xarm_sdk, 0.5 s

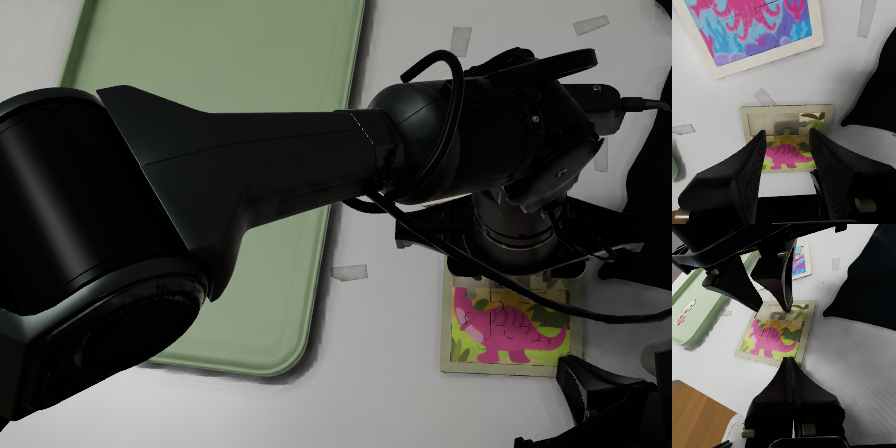R 155 -69 15, 66 46 -59, 29 -89 -36, 0. L 235 -27 31, 1 -1 -100, -1 -100 1, 45. Camera 1 0 709, 36 15 -92, 6 -99 -14
right.set_servo_cartesian([155.4, -68.6, 15.3, -148.6, -46.2, -5.3])
right.set_gripper_position(0)
left.set_servo_cartesian([234.6, -26.5, 30.8, 179.6, -0.3, -0.4])
left.set_gripper_position(382)

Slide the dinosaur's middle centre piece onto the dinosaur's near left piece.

right.set_servo_cartesian([154.3, -70.5, 12.5, -150.6, -45.3, -3.9])
left.set_servo_cartesian([231.1, -24.8, 20.6, 179.5, -0.3, -0.5])
left.set_gripper_position(129)
